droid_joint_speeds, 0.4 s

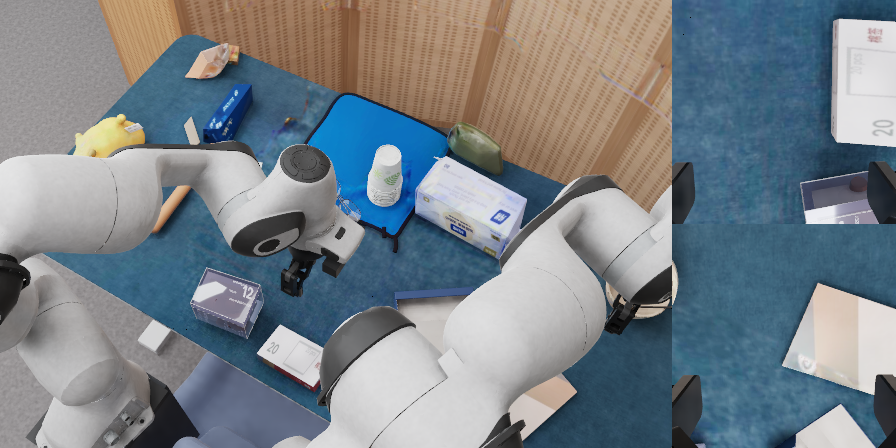R joints -7 0 -16 -119 -1 120 25, 505 -463 288, 0 -2 -100, -100 3 0, 85. L joints -18 -17 -18 -151 -8 134 15, 335 16 202, -1 0 -100, -100 -1 1, 85. Camera -118 -309 1319, 43 26 -86, 52 -86 0

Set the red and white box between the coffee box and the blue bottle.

[0.00, 0.00, 0.00, 0.00, 0.00, 0.00, 0.00, 0.00, 0.01, 0.00, -0.01, 0.00, 0.00, 0.00, 0.00, 0.00]
